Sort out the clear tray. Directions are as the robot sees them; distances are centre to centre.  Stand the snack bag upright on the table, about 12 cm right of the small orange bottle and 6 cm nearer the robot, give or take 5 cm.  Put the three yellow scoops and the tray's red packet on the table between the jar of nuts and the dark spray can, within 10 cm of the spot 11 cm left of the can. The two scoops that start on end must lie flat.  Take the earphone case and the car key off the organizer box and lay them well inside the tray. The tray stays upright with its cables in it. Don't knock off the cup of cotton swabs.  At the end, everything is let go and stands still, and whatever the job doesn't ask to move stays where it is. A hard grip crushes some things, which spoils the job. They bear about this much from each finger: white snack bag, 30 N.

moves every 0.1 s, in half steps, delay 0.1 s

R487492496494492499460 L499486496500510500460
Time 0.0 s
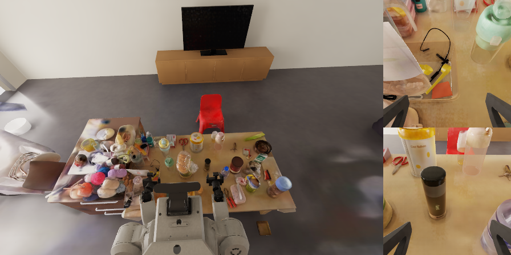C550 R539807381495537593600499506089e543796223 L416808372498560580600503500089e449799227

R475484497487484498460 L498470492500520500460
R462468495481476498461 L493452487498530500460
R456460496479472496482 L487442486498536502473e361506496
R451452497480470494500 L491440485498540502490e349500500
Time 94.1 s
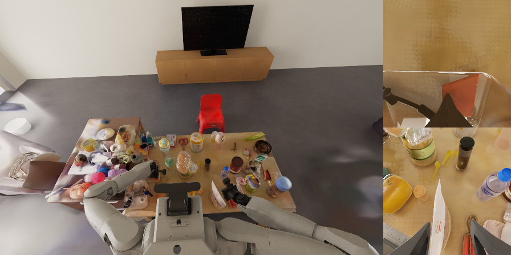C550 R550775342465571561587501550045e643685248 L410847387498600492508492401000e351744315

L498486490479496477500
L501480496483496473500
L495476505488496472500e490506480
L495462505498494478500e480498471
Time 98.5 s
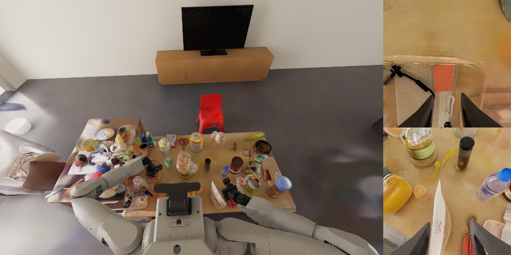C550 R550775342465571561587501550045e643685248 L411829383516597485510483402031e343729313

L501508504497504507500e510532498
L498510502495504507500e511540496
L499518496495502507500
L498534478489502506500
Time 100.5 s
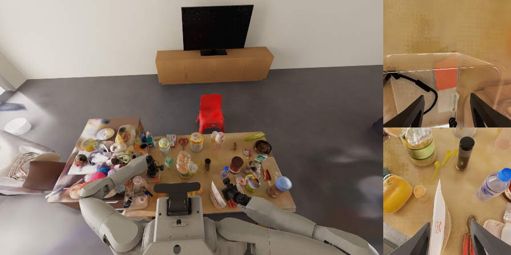C550 R550775342465571561587501550045e643685248 L410831388506598480506479402055e348738316

L501514496507500503500
L499518496517500505500
L501518494519502504495
L496516491517500503495
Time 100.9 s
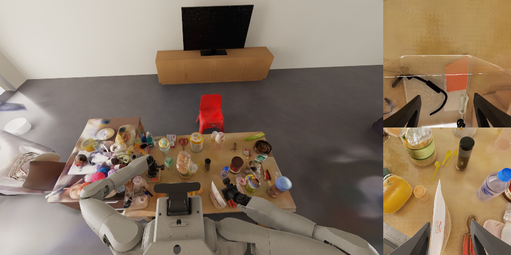C550 R550775342465571561587501550045e643685248 L411833389504599488506488401060e348740314

L494514499517500505492
L496512499517500505500
L498506498509500502500
L501502494
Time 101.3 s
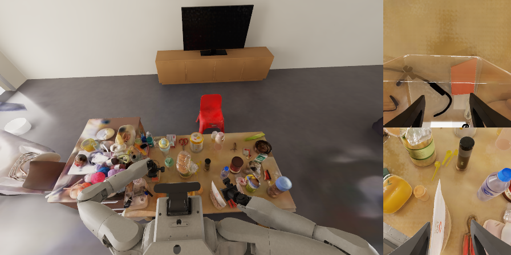C550 R550775342465571561587501550045e643685248 L410835390502600500505500400051e347741311

hold
hold
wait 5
L498508492490500502495
L497518486480500502495
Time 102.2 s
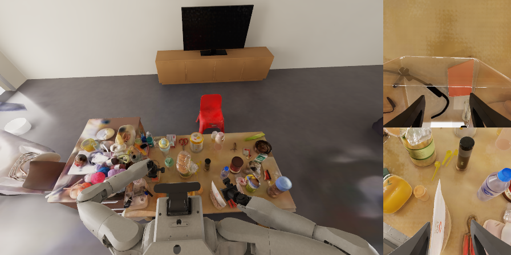C550 R550775342465571561587501550045e643685248 L410836387501600497506497400049e347741311

L498526488476502503492
L506528487474504501492
L508526486474504501492
L506524489476504501493
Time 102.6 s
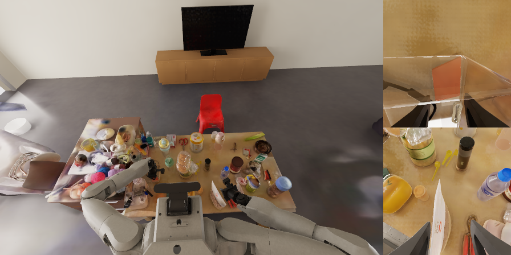C550 R550775342465571561587501550045e643685248 L409841384499598480505481402038e350742315

L504520491486502501500
L505520495e509522496
L503518495e506524489
L502524487
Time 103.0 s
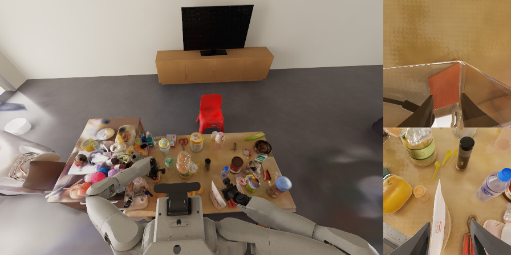C550 R550775342465571561587501550045e643685248 L410843384499596473504474404032e354745318

L501524484
L502516491
L503508495500502498505
L503506495502502500505
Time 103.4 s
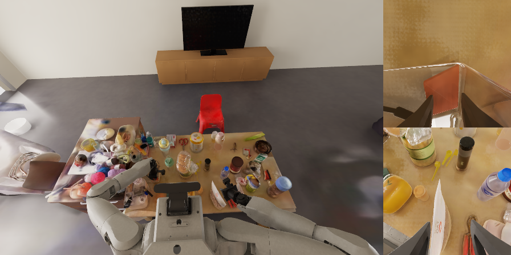C550 R550775342465571561587501550045e643685248 L409846382499596472505472404033e354747317

L502504502502500500512
L501504506502500500510
L502504510502502500515
L502504510500502500511
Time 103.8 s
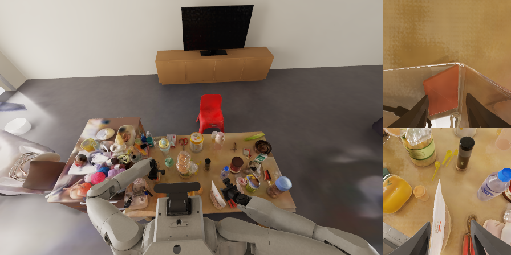C550 R550775342465571561587501550045e643685248 L409846383499596472505472404045e354747317

L502502510500500500514
L503500507500500500509
L503506506511502502500
L503510504519502504500
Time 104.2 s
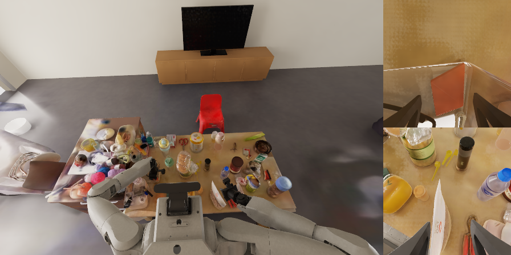C550 R550775342465571561587501550045e643685248 L409846385499596474505474404060e355747317

L502514500522502506496
L500518490517500505500
L499518494517502505493
L499520494515502505500
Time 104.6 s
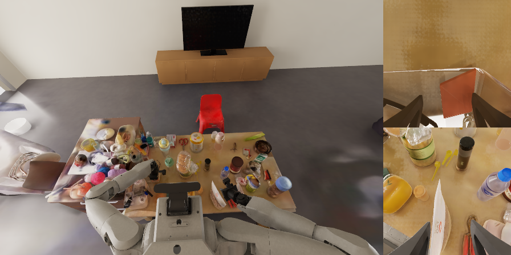C550 R550775342465571561587501550045e643685248 L410847387495599489504489401055e353747315

L500516492507502503500
L500514490
L500514490
L500514490
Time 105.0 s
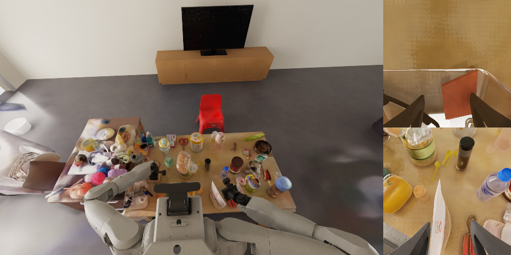C550 R550775342465571561587501550045e643685248 L409847387494600494504494400053e351747313

L500514488
L500514490
L500514490
L500514490
L500514490
L500514490
L500514490
L500514490
L500514490
L497490494495508497500
L496466499490516492500
L496458503489526488500
L492458514493532487500
L495466517498536488500
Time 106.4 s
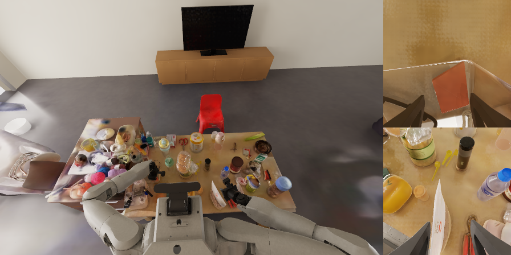C550 R550775342465571561587501550045e643685248 L409844385498599488489488401053e350745313

L496478511498538490500
L497486507498538490500
L496490503496536491500
L493490503498536490500
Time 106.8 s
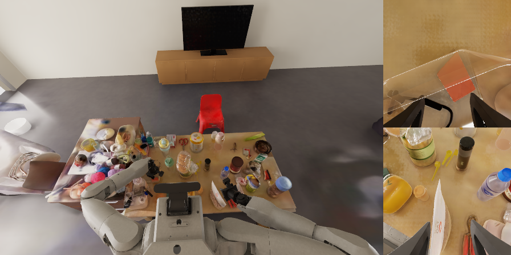C550 R550775342465571561587501550045e643685248 L409840387503599486461488408053e349742314

L491488506498536490500
L494488509500536490500e499502496
L494490509500536490500e502506498
L496496503498536490500
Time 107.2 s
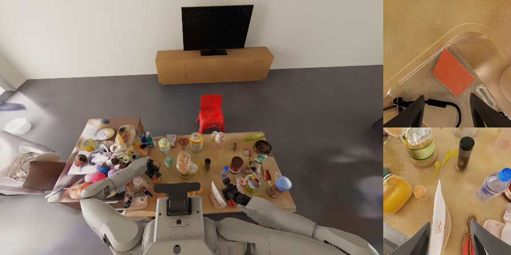C550 R550775342465571561587501550045e643685248 L408838389506599485435492425053e349741314

L495502495496538491500
L496502501498538492514
L499500504500536490514
L502500510500536490508
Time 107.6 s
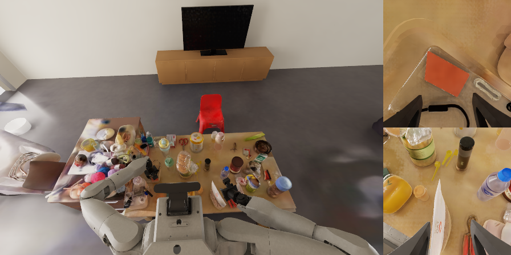C550 R550775342465571561587501550045e643685248 L406840386507598480418494442061e349741314

L503504507500536490500
L503510504500532492500e508512500
L504512501501524494500e506514499
L504514499501520494500
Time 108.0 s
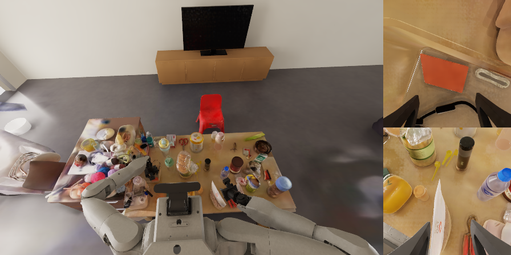C550 R550775342465571561587501550045e643685248 L406840388508597479406501465065e350742315

L505514493499516494500
L504512497499516494500
L502512502501518496500
L502508502502512498500
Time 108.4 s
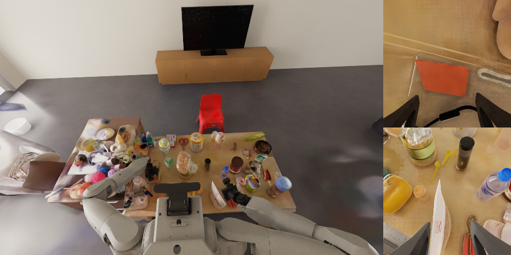C550 R550775342465571561587501550045e643685248 L406843387509597478403504477065e351743315

L506504497
L504500499
hold
L502498502
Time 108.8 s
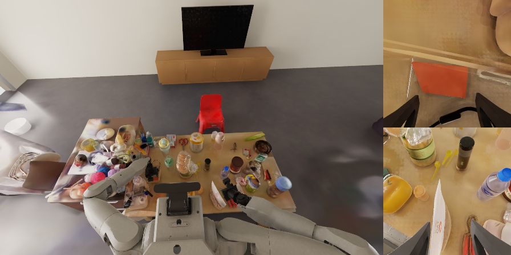C550 R550775342465571561587501550045e643685248 L406844387509597478402504479065e351744315

L502498502
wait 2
L506504501504504499500
L510512498508506500500
L506510497505506503500
L507512493504504501500
L502512500507506503500
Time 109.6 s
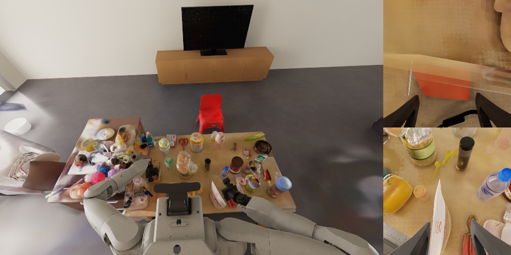C550 R550775342465571561587501550045e643685248 L407846387508598481402504483065e351744315

L500510500505506503500
L502510498501502504500
L502512500501500506500
L502512500
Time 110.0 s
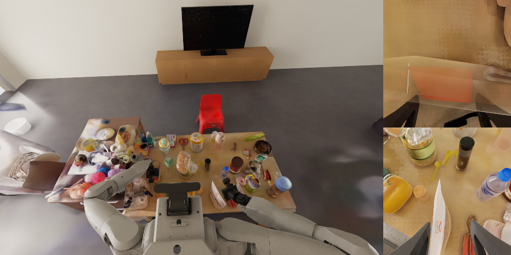C550 R550775342465571561587501550045e643685248 L407848387505598483401503485065e352745315

L502508498
L501508496
L501508496
L501508496
L501508496
L501508496
L501508496
L501508496
L501504494
L500498490
L500502490
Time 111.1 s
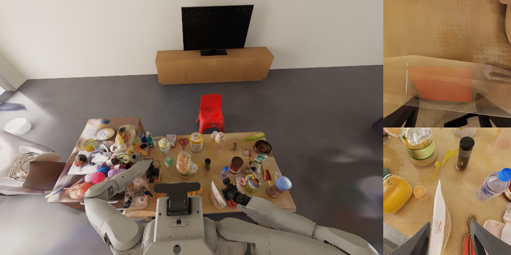C550 R550775342465571561587501550045e643685248 L407848387504599484401501485065e352745315

L500504488
L500506492
L500506492
L498506492498502500495
L498506492498502500495
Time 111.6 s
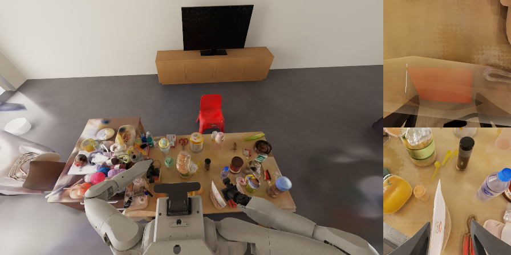C550 R550775342465571561587501550045e643685248 L408848387503599484401501485064e352745315

L498506492498500500492
L500506492498500500492
L500506492498500500492
L498506492498500500492
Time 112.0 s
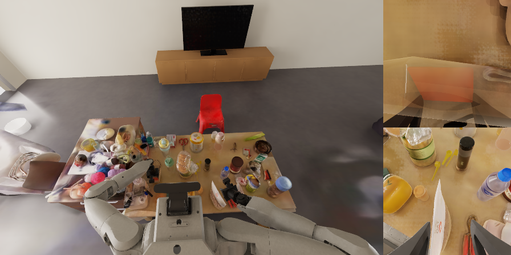C550 R550775342465571561587501550045e643685248 L408848387503599484401501486056e352745315

L498506492498500500495
L498504492498500500495
L499498494498500500506
L497490494
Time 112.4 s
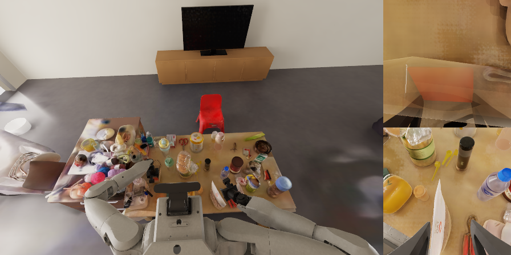C550 R550775342465571561587501550045e643685248 L408848387503599484401501485055e352745315

L496478499
L493468505496498501500
L494444513496492501500
L498424521496488501500
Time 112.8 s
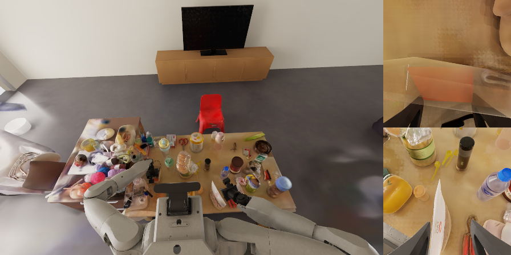C550 R550775342465571561587501550045e643685248 L407846385503598480401500484055e351744315

L503408524500482500500
L503402526500476498500
L506406519500474498500
L505416517500472498500
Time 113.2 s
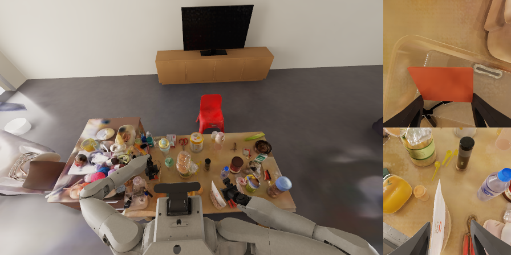C550 R550775342465571561587501550045e643685248 L409831386507597476405499470055e349739315

L502448512502484500500
L498474511504494499500
L496490509
L499492504
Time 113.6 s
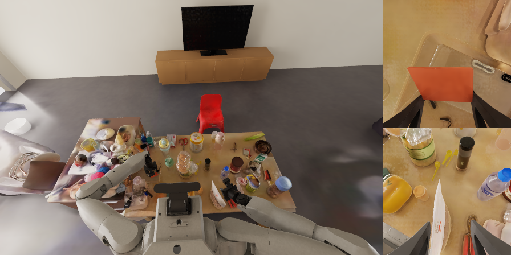C550 R550775342465571561587501550045e643685248 L409823388509597477408500461055e347735315

L499492506
L499492506
L499492506
L499494504
L498496502
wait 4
L511496496498490498500
L520494490495480497500
L533494481492472491500
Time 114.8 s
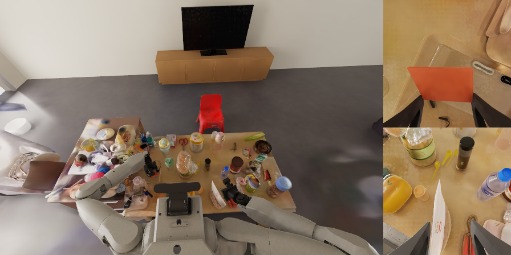C550 R550775342465571561587501550045e643685248 L410822388511597478410500456055e346735314

L536494477492466491500
L537496470490464492500
L539498468490464492500
L541496470492462489500
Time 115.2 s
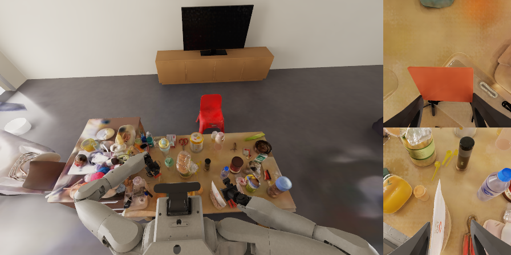C550 R550775342465571561587501550045e643685248 L418819384522595477424502435055e345735312

L541496470494462489500
L541496468494464489500
L541496468492464489500
L543494467494464489500
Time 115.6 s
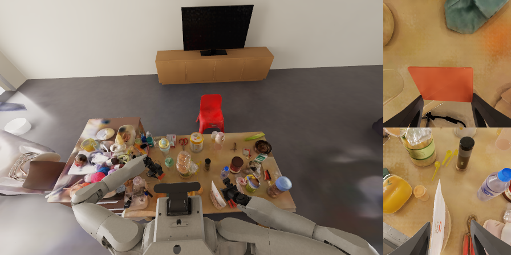C550 R550775342465571561587501550045e643685248 L426818380535592481445504417055e343736308

L545494467496464491500
L546496465494464491500
L548496462494464489500
L550496464494462489500
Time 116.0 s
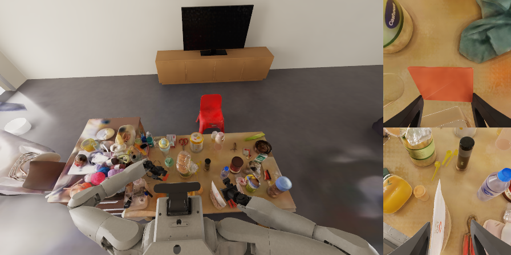C550 R550775342465571561587501550045e643685248 L437815374547588492473505404055e341738302

L552496462494462489500
L554498461494464489500
L558498460494466489500
L560498462496464489500
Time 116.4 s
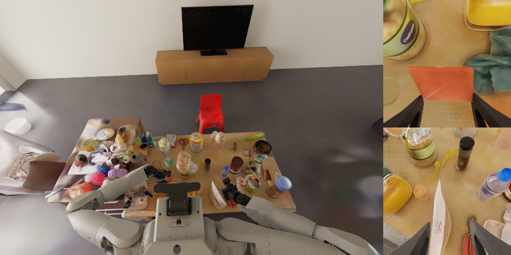C550 R550775342465571561587501550045e643685248 L447813370554584503498504400055e340740298

L564498463496464489500
L570502460494466489500
L574504463496466489500e517540493
L581502464498468488500e524546497
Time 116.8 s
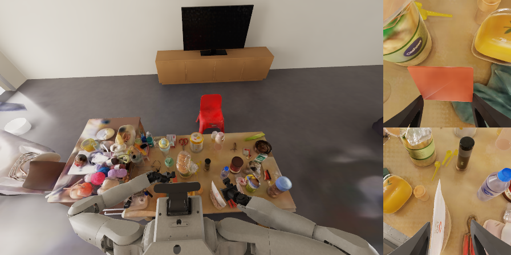C550 R550775342465571561587501550045e643685248 L460812366557580521530503405055e342747293

L579502466496470489500
L579502477500468490500
L582508472498470492500
L588512469497472493500e558576503
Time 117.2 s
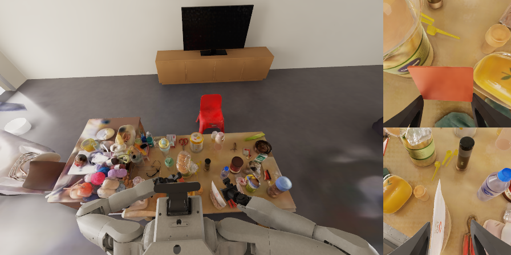C550 R550775342465571561587501550045e643685248 L471811364554577535550503414055e348757293

L589510475498472490500e565574508
L586506490502472491500
L584504500505470493500
L586516494498474492500e587572510
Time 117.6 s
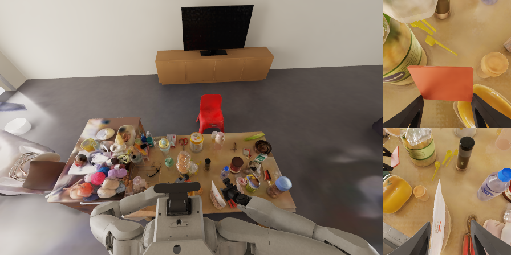C550 R550775342465571561587501550045e643685248 L485812363547574548568504427055e360772293

L587524496497474493500e590566513
L578524514499474496500
L571518529504472497500
L572528525499476496500
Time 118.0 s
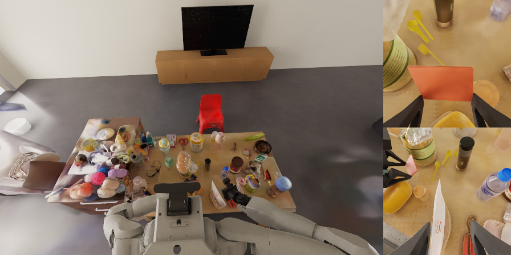C550 R550775342465571561587501550045e643685248 L499816365538572557582503442055e378785294

L568536524498478498500
L557542532491476504500
L550540539487474507500e649568437
L545542542483476507500e677572405
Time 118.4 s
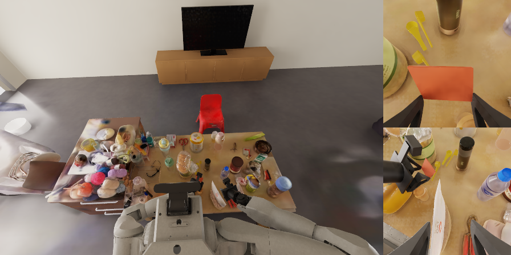C550 R550775342465571561587501550045e643685248 L510823374526575562591503458055e400795292

L544560536478474510500e703566390
L543580532473480509500e675544428
L539586543475484509500e646524466
L527566535483490505500e603512484
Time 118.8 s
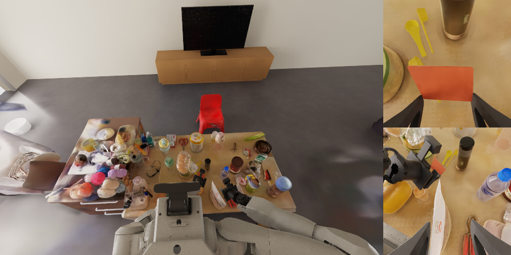C550 R550775342465571561587501550045e643685248 L514829380517579558594505466055e418802284

L516554531489496504500e558502505
L508544519492500502500
L499540515
L494528513
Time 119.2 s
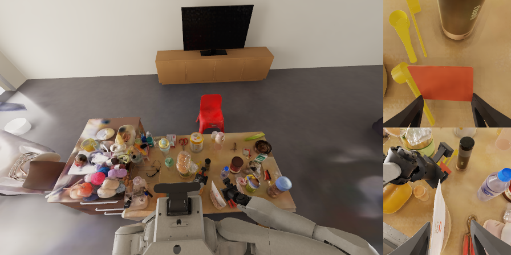C550 R550775342465571561587501550045e643685248 L516839386514584553595504468055e429803284

L498520511498502502500
L502520508
L504518509
L503516507
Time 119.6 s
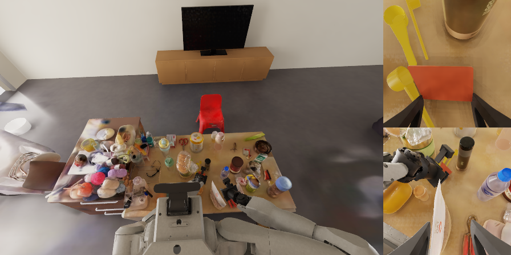C550 R550775342465571561587501550045e643685248 L516843388513584552594505468055e428802287

L503516506498502500500
L503516506
L503514506500504500500
L503510504
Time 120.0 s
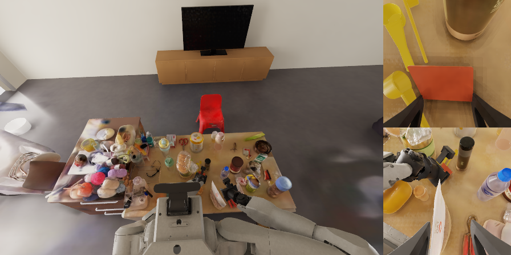C550 R550775342465571561587501550045e643685248 L516845390514585551594505466055e428802288

L502506502
L498506500
hold
hold
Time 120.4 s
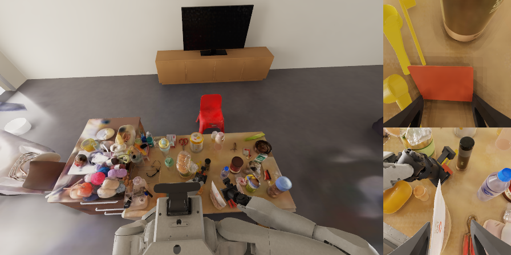C550 R550775342465571561587501550045e643685248 L516846390514585551594505465055e428801289

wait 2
L503504493
L502508489
L500506492500500500514
L499502496498500500510
L499502496498500500505
L501502496
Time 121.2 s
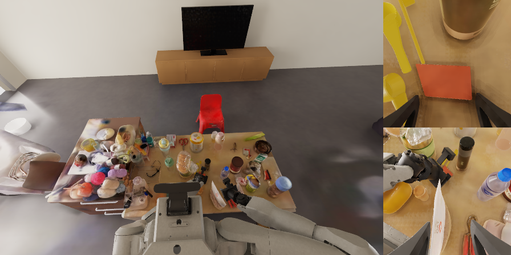C550 R550775342465571561587501550045e643685248 L516847390514584552594506465065e427802289

L501500496
hold
L502472489504496497500
L501442482507494495500
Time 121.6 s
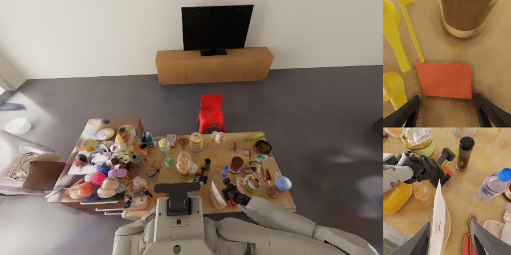C550 R550775342465571561587501550045e643685248 L516847389513584552594506466064e427802288

L506428468509496492500
L509432460509500492500
L497446452509502494500
L484454448509504494500
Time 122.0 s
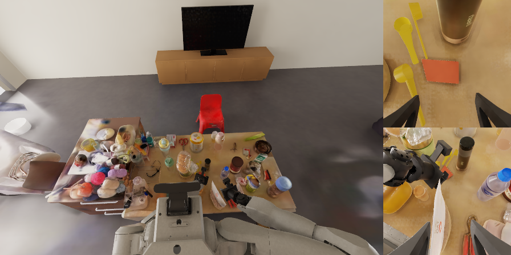C550 R550775342465571561587501550045e643685248 L517833383517580557595503468064e426803282

L471464446509510494500
L467466447511516494500e423498462
L458466451511520494500e407490473
L450466453509522496500
